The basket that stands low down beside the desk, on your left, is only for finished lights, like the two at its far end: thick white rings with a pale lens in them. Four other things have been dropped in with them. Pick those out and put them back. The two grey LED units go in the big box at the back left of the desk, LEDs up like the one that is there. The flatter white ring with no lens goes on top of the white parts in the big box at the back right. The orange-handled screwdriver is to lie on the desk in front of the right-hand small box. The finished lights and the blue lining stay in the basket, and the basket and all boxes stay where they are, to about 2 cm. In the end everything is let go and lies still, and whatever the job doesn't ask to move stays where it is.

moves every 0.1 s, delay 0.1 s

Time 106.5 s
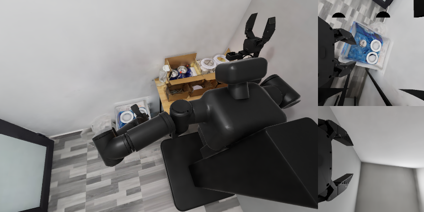C560 R618569413483405525510473404107e640693340 L460749357479592533582498557073e452628277

L480530499499487500508
L481529499498488500506
L481529499498488500509
L480530500499488500507
L482528499499489501506
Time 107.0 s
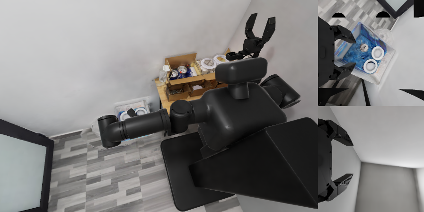C560 R618569413483405525510473404107e640693340 L451763357473593526565498576085e448634296

L482529498499490501508
L483532499499490500507
L481532500499490500505e506518540
L488520502499494500500
L488520504499497501500
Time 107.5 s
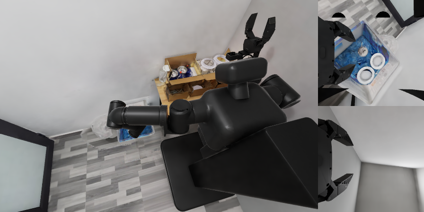C560 R618569413483405525510473404107e640693340 L443778357469593518551500586093e449642315

L487527504500496500500
L488527506501497500500
L490523503500497500500
L493519503
L495515505
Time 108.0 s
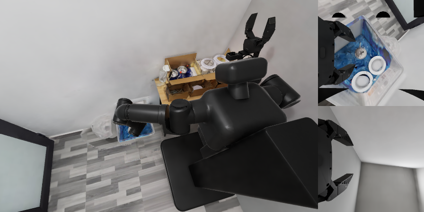C560 R618569413483405525510473404107e640693340 L437790357468594516546500589093e453649323

L496512504
L497510504
L498508504
L498506504
L499506503
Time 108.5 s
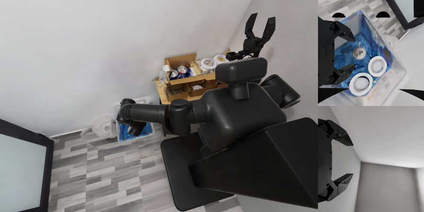C560 R618569413483405525510473404107e640693340 L436795358468593516546500589093e455654326

L499506503
L499506503
L499505504
L500503504e501504496
L501501503e500502495
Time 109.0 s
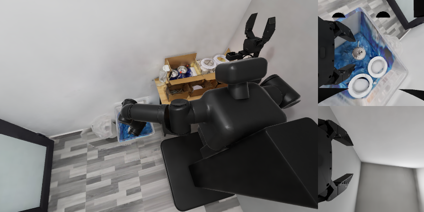C560 R618569413483405525510473404107e640693340 L436797359469594516546500589093e457656326

hold
hold
L499499502
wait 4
L495514504500500500505
L490527506500500500505
L493521504
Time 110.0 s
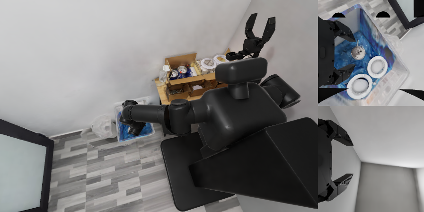C560 R618569413483405525510473404107e640693340 L434802360469594516546500589096e459660327

L492517502
L493520503
L495517503e513520494
L494513501e511517491
L494512499
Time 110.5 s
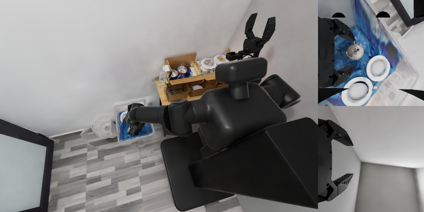C560 R618569413483405525510473404107e640693340 L430810362468594516546500589097e466669328

L498511502
L500507501
L498506500
L499507500
L500506501
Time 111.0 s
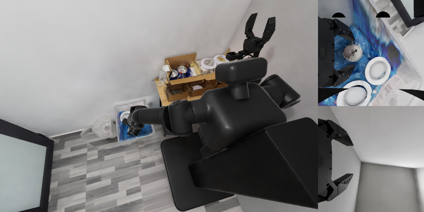C560 R618569413483405525510473404107e640693340 L429814362468593516546500589097e471674327

L500506501e508510494
L499506501e509511494
L499507499
L500505500
L501502500500500500461
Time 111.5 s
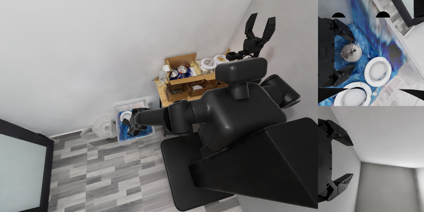C560 R618569413483405525510473404107e640693340 L428817363468593516546500589097e474678326

L501501500500500500461
L502501500500500500467
L502501500501500500479
L502501500500500500479
L503501499500500500479
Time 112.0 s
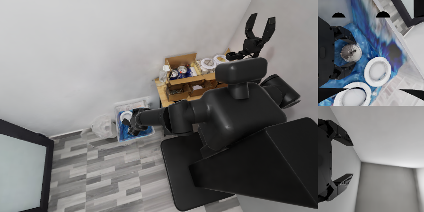C560 R618569413483405525510473404107e640693340 L428817363468593516546500589080e474678326

L502501500
L503501500
L502501500
L502501500
L502501500
L502501500
L502501500
L502501500
L502501500
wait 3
L501483500
L501466499
L498449503
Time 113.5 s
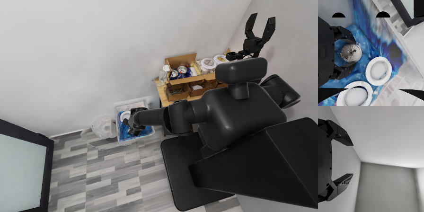C560 R618569413483405525510473404107e640693340 L428810362467593516546501589080e468670323

L503444505
L506441506502504499490
L507441506503507499490
L510444506503511499490
L513448508504515500490
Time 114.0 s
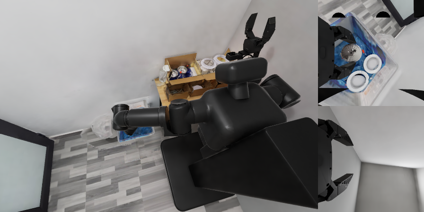C560 R618569413483405525510473404107e640693340 L431782363470593522556499583080e450646311

L514456508505517500490
L514463507505517500490
L513466507505517500490
L513466508505517500490
L512465509505517500490
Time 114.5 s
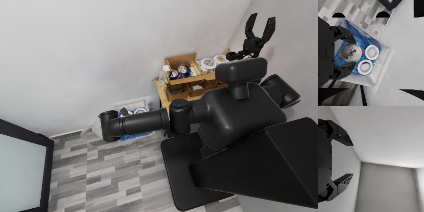C560 R618569413483405525510473404107e640693340 L439763365480591537581493559080e447632295

L512465510505518501490
L511465510505518501490
L512465510505517500490
L510464510506517501490
L511464510506517501490
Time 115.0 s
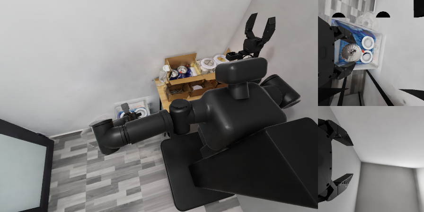C560 R618569413483405525510473404107e640693340 L447747369496588548596490527080e450624282

L511465509505517501490
L511465509505518501490
L511465508505518501490
L511466507505518501490
L512466507505517501490
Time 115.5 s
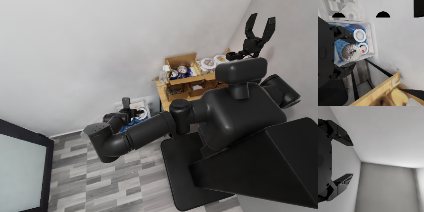C560 R618569413483405525510473404107e640693340 L455730372513584553599489492080e452619275

L512466507505517501490e506496488
L513466508506518501490e506497489
L512464510507517501490
L514463510507517501490
L516462510508517501490
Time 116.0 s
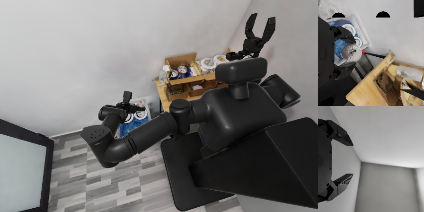C560 R618569413483405525510473404107e640693340 L464714374531579553591491459080e455616271

L519461510509517500490
L520462510509517500490
L522461511510517500490
L524460511510516499490
L526460510511515498490
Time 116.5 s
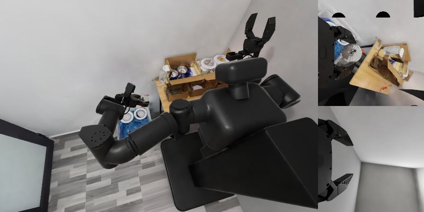C560 R618569413483405525510473404107e640693340 L476696378550570551573497432080e455615270

L527459511512515498490
L516475507508509499490
L503491504503503501490
L499498501
L499498502
